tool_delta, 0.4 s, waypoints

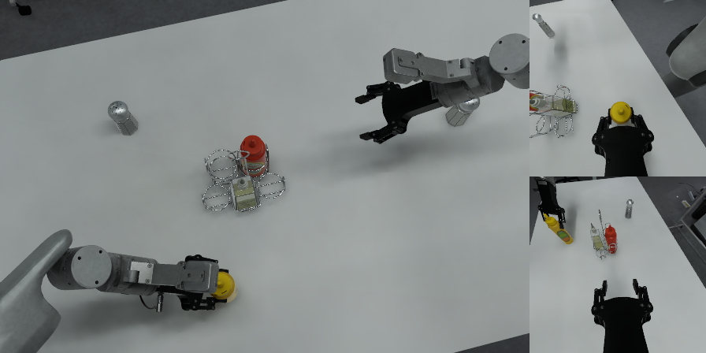R 179 860 367, -74 67 -4, -7 -2 100, 61. L -81 929 83, 71 71 -2, -4 0 -100, 41. Camera 1030, 0 96 29, 100 0 0

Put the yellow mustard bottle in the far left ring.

R456503451487501513501 L521489474500499500494
